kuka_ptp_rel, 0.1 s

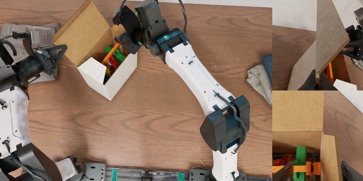R joints 34 123 113 -35 -18 -16, 458 112 227, 41 62 -67, 84 -54 1, 55. L joints 30 84 59 -17 67 4, 373 288 269, 71 -65 -26, -44 -71 55, 3. Camera 48 39 921, 29 2 -96, 6 -100 0

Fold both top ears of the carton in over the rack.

R: PTP_REL {A1 -0.01, A2 0.00, A3 -0.59, A4 0.74, A5 -0.07, A6 0.04}
R: GRIP(55.6)
L: PTP_REL {A1 0.00, A2 0.00, A3 0.03, A4 -0.07, A5 -0.01, A6 0.11}
L: GRIP(0.0)
